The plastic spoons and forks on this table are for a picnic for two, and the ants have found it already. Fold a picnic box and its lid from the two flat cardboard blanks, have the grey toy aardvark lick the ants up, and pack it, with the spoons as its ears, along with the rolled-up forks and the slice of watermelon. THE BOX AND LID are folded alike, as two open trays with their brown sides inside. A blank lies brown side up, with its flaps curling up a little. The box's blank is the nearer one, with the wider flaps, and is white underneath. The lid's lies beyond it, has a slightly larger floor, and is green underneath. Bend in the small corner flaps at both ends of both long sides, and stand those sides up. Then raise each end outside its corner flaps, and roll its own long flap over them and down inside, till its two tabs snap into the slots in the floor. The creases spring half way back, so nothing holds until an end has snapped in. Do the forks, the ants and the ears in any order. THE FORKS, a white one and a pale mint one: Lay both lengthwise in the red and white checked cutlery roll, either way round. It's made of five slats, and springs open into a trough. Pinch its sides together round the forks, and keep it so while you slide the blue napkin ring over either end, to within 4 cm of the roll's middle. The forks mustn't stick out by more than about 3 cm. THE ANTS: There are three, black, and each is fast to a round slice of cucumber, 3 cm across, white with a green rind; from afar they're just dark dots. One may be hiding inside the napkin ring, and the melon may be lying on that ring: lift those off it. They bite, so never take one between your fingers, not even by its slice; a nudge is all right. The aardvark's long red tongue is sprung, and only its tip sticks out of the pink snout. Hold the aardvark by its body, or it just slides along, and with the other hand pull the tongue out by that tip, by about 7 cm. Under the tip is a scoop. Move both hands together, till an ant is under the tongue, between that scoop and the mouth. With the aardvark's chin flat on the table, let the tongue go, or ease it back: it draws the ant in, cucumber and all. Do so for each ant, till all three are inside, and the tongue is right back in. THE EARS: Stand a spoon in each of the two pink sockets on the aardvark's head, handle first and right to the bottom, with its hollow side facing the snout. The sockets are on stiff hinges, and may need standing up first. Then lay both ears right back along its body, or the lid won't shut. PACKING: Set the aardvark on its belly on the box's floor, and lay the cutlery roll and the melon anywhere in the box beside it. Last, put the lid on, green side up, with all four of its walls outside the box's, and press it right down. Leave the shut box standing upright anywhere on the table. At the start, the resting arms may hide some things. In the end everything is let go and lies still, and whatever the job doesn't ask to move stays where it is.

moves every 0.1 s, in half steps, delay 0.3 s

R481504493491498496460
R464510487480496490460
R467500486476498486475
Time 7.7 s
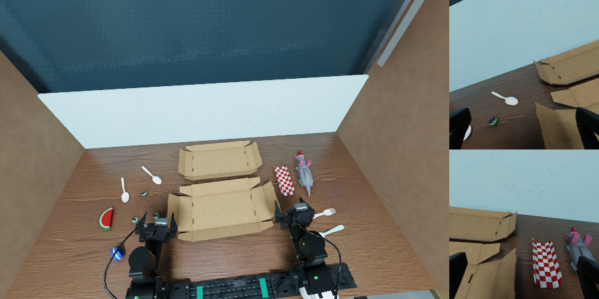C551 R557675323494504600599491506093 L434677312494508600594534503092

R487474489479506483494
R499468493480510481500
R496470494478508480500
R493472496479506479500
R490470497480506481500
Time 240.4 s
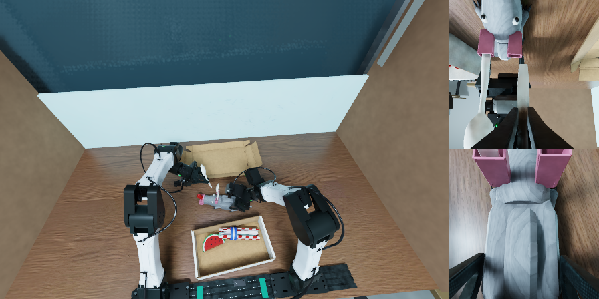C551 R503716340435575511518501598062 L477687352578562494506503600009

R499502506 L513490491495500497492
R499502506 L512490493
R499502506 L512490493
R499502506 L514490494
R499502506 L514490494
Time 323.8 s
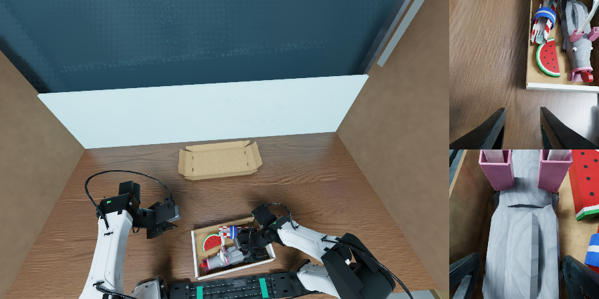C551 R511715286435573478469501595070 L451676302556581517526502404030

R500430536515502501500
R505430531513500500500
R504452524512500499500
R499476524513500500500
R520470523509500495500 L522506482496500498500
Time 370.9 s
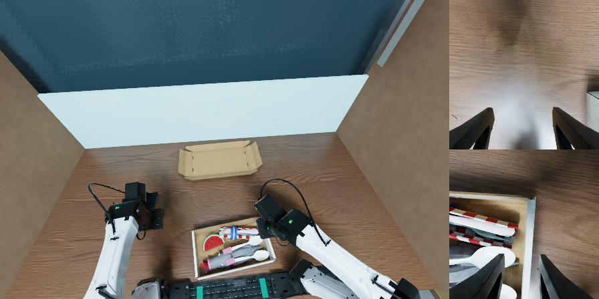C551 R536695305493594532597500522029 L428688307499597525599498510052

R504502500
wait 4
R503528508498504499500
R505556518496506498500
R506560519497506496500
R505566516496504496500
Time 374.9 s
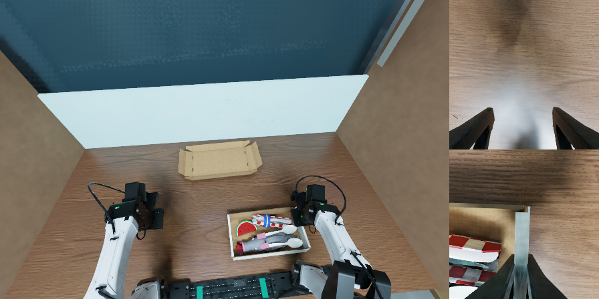C551 R577708318503596528599494508008 L428688307499597525599499510052

R578470563512526499493
R578470563512528499493
R582470565512532499493
R586472565513534497493
R583472563513534497493
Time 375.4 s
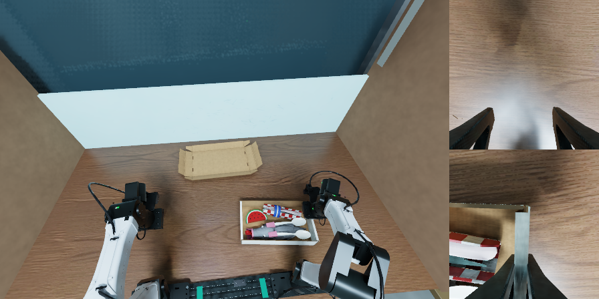C551 R591709325507596528600495494008 L428688307499597525599499510052

R585472562513536497493
R593472564511538496493
R587472559511536496493
R589472560511538496493
R591472560511538496493
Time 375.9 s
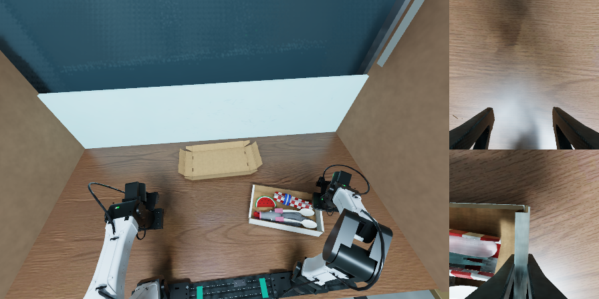C551 R603709332511596526597495477008 L428688307499597525599499510052

R589472560511538496493
R586472565509540495493
R583472570510540494493
R579474570510540494493
R567476576509540495493
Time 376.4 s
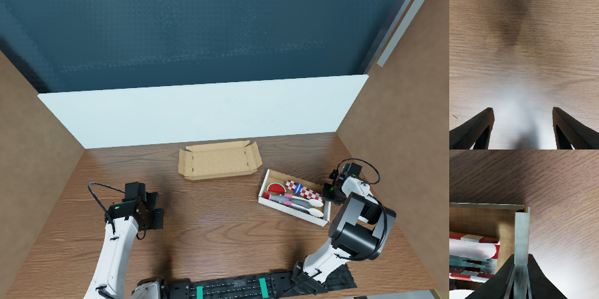C551 R618709340516596523591495458008 L428688307499597525599499510052

R562474587510542494493
R555476587510540494493
R542478586510534494493
R532478580510528494493
R526476573510524494493
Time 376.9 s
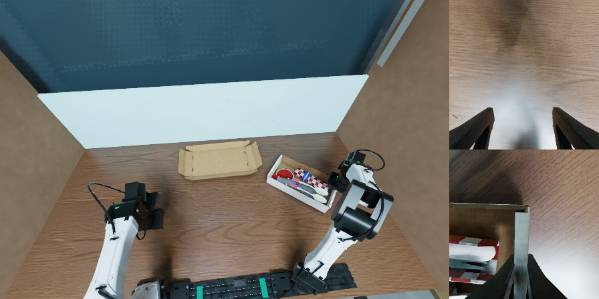C551 R631709354522596518578493438008 L428688307499597525599499510052

R523476565510522494493
R523476558510518494493
R519478547510516494493
R519480529512512495493
R519480516513510495493
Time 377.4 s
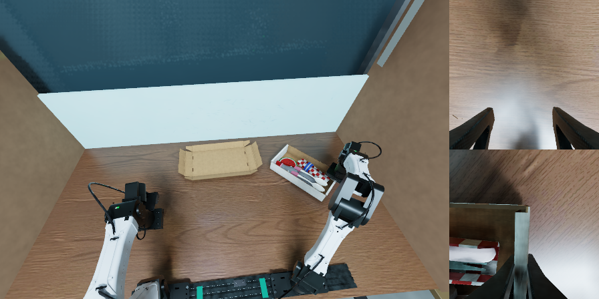C551 R634709363524596515572493430008 L428688307499597525599499510052

R519482512513510495493
R515488510514508498493
R511494505513508500493
R513492506512508499493
R512482508511506496493
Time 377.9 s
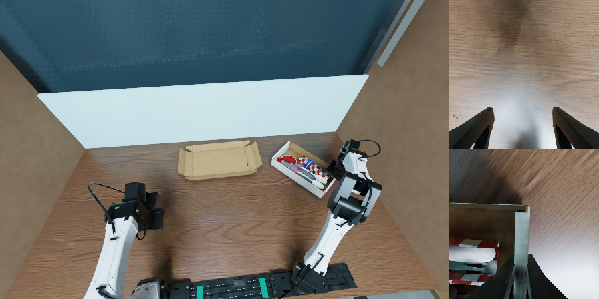C551 R635710366525595517569495428008 L428688307499597525599499510052

R510480507511506496493
R510478507509506495493
R510478507508506497493
R510478507508506497493
R510478507508506497493
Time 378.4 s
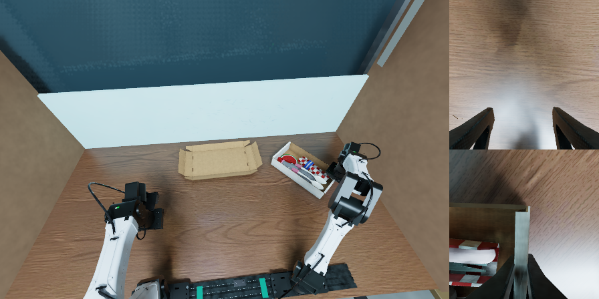C551 R635712366524595519569497428008 L428688307499597525599499510052

R510478507508506497493
R510478507508506497493
R510478507508506497493
R510478507508506497493
R510478507508506497493
R508480506508504497493
R505480507506502496493
R504482506506502496493
R503482504
R503482504
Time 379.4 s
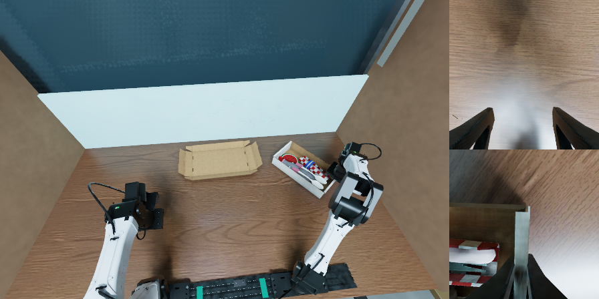C551 R636712366524595519567498426008 L428688307499597525599499510052

R503484504
R503484504
R503484504
R503484504
R503484504
R501484503
R501486503
R499488502
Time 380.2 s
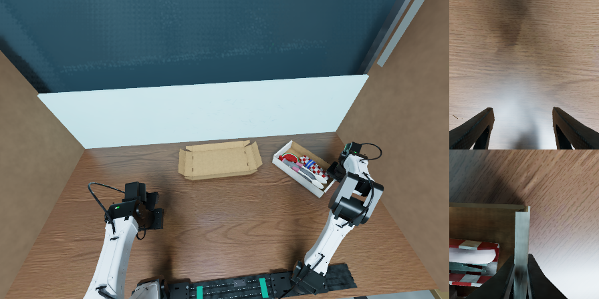C551 R636711367525595520566499425008 L428688307499597525599499510052

R499490502
R499490502
R499490502
R499490502500498500519
R499492502500498500519
R499494502500496500514
R497504501
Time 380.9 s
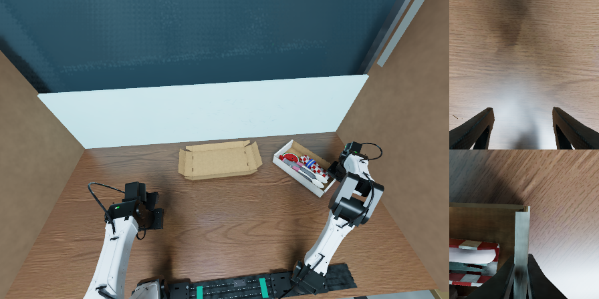C551 R636710367526594521566499425012 L428688307499597525599499510052

R496514500495494502500
R496516500495494502500
R496516500495494502500
R496516500495494502500
R495480497495494502500
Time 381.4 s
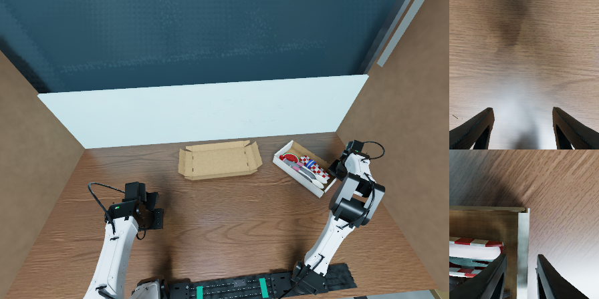C551 R637707367527594523565500424026 L428688307499597525599499510052

R493446496494494504500
R469440505496490500510
R445448517499484497510
R424470514495480497506
R407494512487468498500
R404516499481460497500
R410526493476452495500
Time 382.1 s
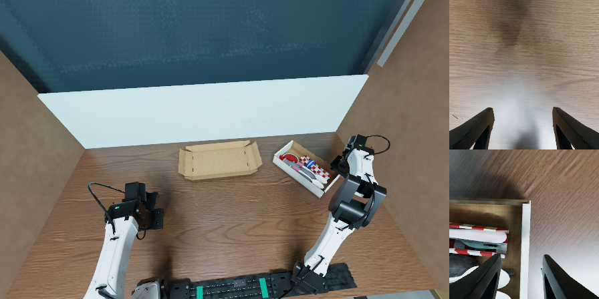C551 R632696367527593523568499426035 L428688307499597525599499510052

R411528496475446492500
R411522499477444488500
R411522496477442488500
R413520495478442487500
R415520496478442485500
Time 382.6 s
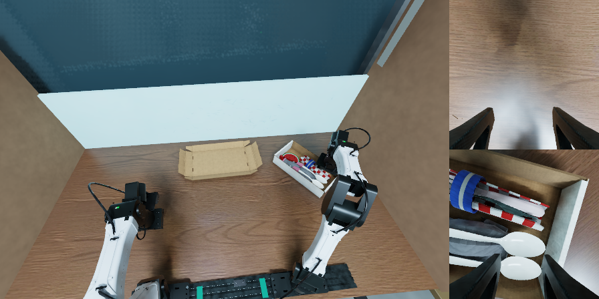C551 R614695369525594523583491445036 L428688307499597525599499510052

R415520496479442483500
R413522495479442483500
R416522494479442483500
R416522494482444482500
R418522495483444480500
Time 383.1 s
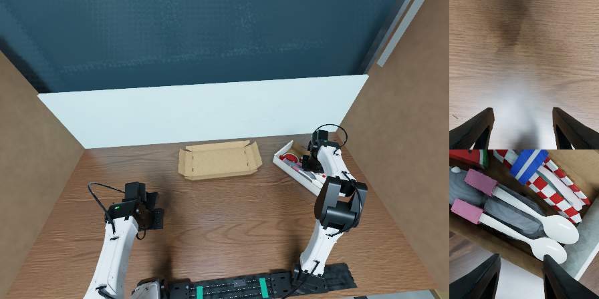C551 R598695369525594524595480476036 L428688307499597525599499510052

R417520492483444480500
R417520492484444479500
R419522493487444478500
R419522493487444478500
R420522490487444478500
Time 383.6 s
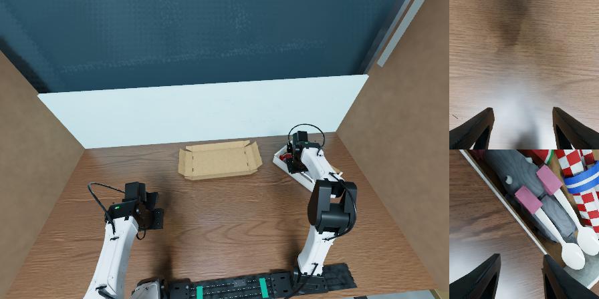C551 R583695370527592528595471505036 L428688307499597525599499510052

R420522490487444476500
R419522491487444476500
R419522491490444475500
R419522491492444476500
R420522490493444474500
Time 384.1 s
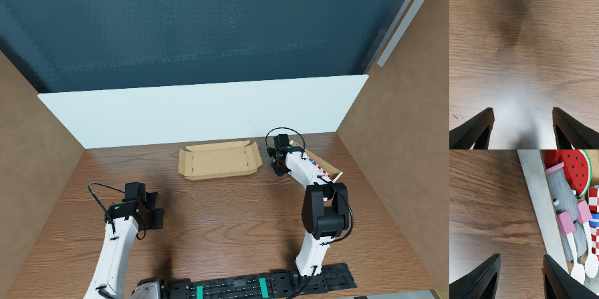C551 R567694371528589536585460534036 L428688307499597525599499510052

R420522490493444474500
R420524490493444474500
R421524488495444473500
R421526488497444474500
R419524487497444474500
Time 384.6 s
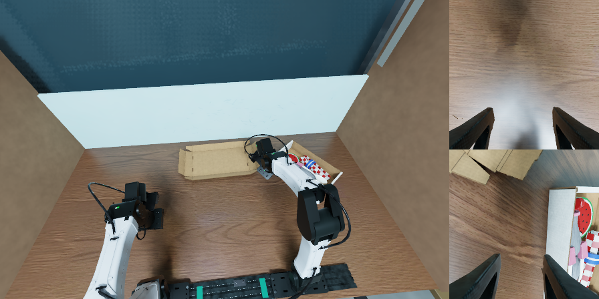C551 R550694372524584548565449557036 L428688307499597525599499510052

R421526488497444474500
R419526487499444475500
R420542485497444474500
R420556485494444472500
R419556484495444473500
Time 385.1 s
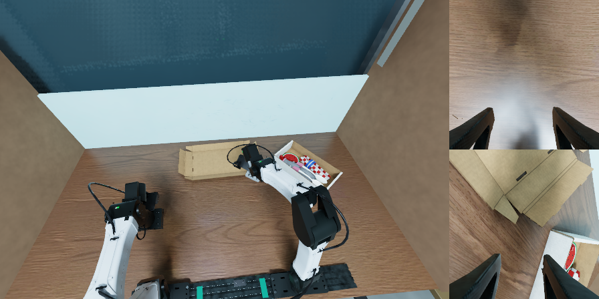C551 R534694373516578560539439569036 L428688307499597525599499510052

R417556483497442474500
R413554486496446476500
R411548491497450479500
R419548496495458482500
R428566496492470485500
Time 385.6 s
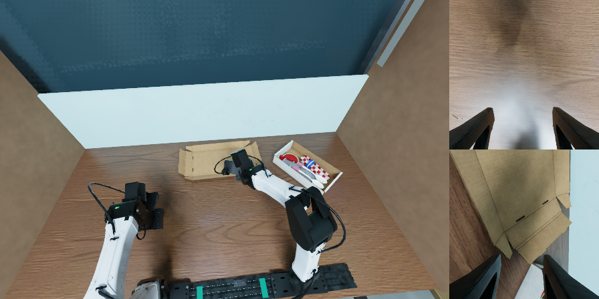C551 R518692375503570572512429569036 L428688307499597525599499510052

R437572496490480488500
R441572498491486491500
R450566498491488491500
R458560499492490494500
R464556500492492494500
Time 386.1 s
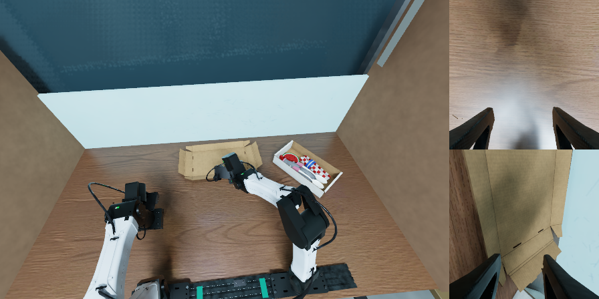C551 R506695374494568573497426568036 L428688307499597525599499510052

R467554499492494494500
R467554499492494494500
R471550499492496494500
R476546499493496492500
R481544497493496492500
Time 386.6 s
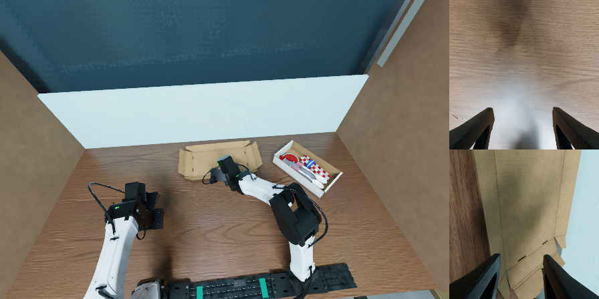C551 R501699374492568573495427568036 L428688307499597525599499510052

R486546493491496491500
R490552488489496490500
R490552488489494490500
R490550488489494490500
R490552488489494490500
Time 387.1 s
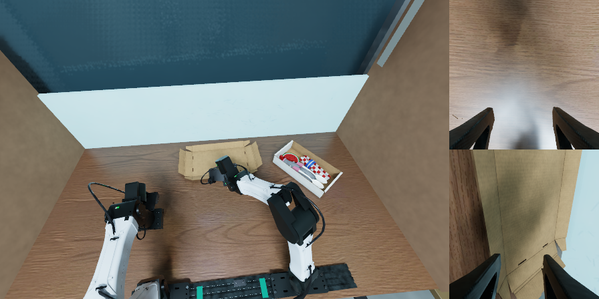C551 R500699375493568573496427568036 L428688307499597525599499510052

R490552488489494490500
R490552488489494490500
R490552488489494490500
R490552488489494490500
R489546490489494490500
R493530492493496492500
R494508499
R494496504
R496496504
R496496504
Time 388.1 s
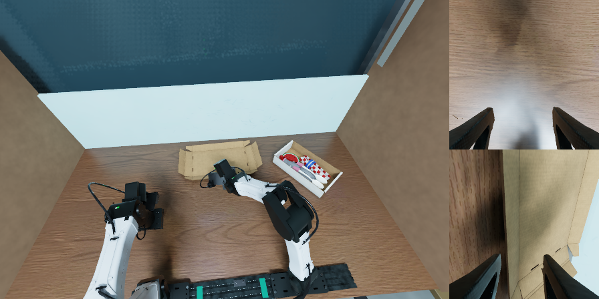C551 R500706373494572569492431572036 L428688307499597525599499510052

R496496504
R496498503
hold
hold
hold
hold
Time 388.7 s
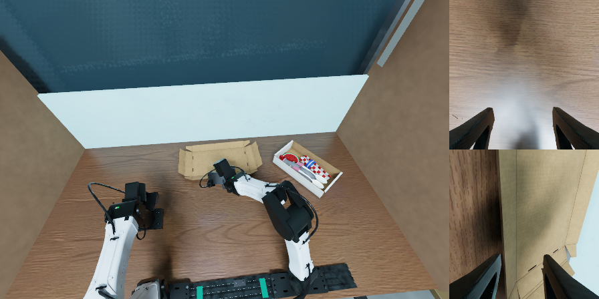C551 R499705373494572570491430571036 L428688307499597525599499510052

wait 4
R504526511502502501500 L500492500504500502500
R507552521 L498486499508500502500
R508574524500504500500 L498486499508500502500
R512584521 L500488500505500503500
R513564538 L501496498
R515542556496504498500
R511516550
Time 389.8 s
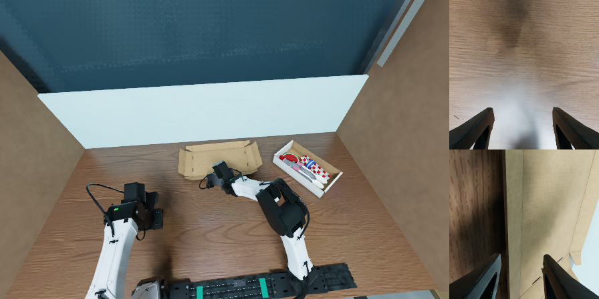C551 R497715376494571570491430570036 L428686307498596527599499510052

R513516524496500503500
R509518504
R508520502
R507522504496498503464
R509522504496498503464
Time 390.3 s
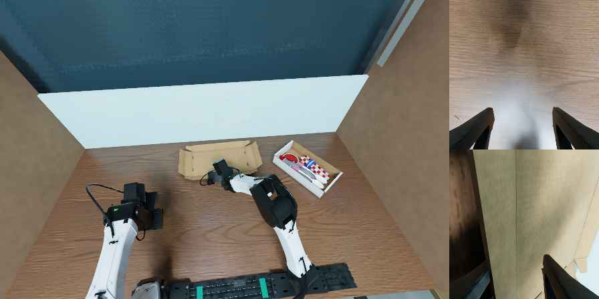C551 R498718384496570571492429570036 L428686307498596528599499510052

R507518508496500503487
R508524502494500504500
R508514493494498504500
R508510479493498501500
R514504458484496501499
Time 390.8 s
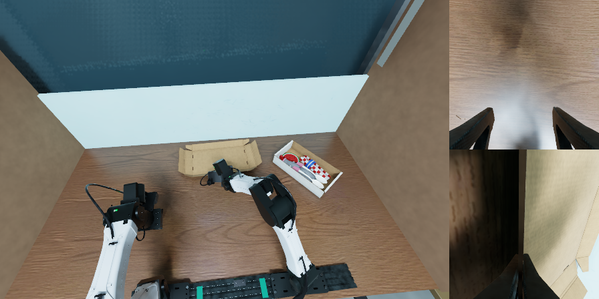C551 R498719385496570572491428569002 L428686307497596528599500510052

R522498437475494501499
R527492418469492500499
R528490411469490500499
R526488406470488501499
R526486402472486502499
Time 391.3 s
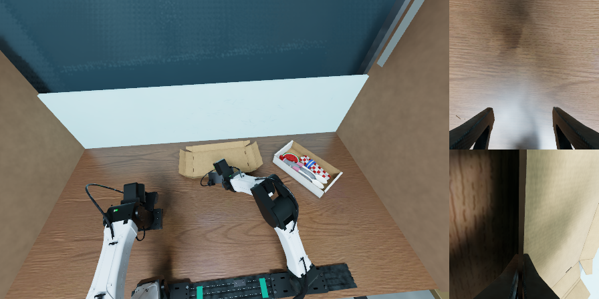C551 R500719379497576565490435576002 L428686307497596528599500510052

R517488426480488504499
R514488427482488505499
R515490416480486504499
R516490419483488503499
R512488417483486503499
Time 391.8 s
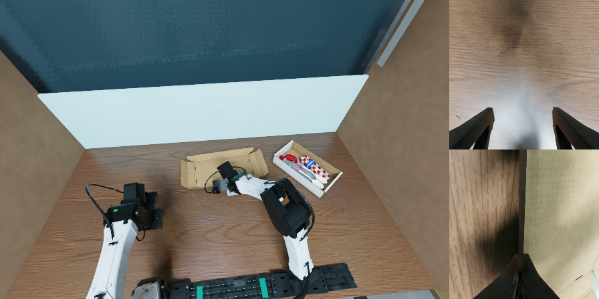C551 R505718365496586551485449585002 L428686307497596528599500510052

R516490410481486502499
R516492414481486502499
R517492412481486502499
R519494407479486501499
R519496411479488501499
